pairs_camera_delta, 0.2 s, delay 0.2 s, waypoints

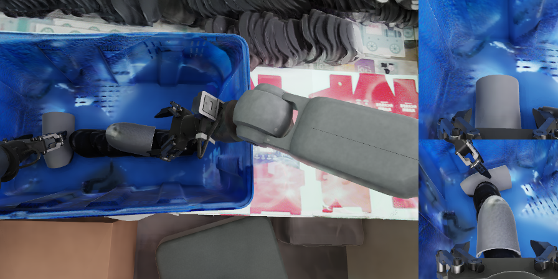R -134 -12 668, -74 10 67, 14 -94 30, 89. L -411 -14 721, -3 -30 95, 100 -10 0, 89. Camera 823, 10 -20 -97

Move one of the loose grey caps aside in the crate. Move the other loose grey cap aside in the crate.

R: position x=-29 y=+12 z=+36 rotation rx=-0.4 ry=+0.0 rz=-0.1 | L: position x=-4 y=-15 z=+49 rotation rx=+0.5 ry=-0.9 rz=-0.3
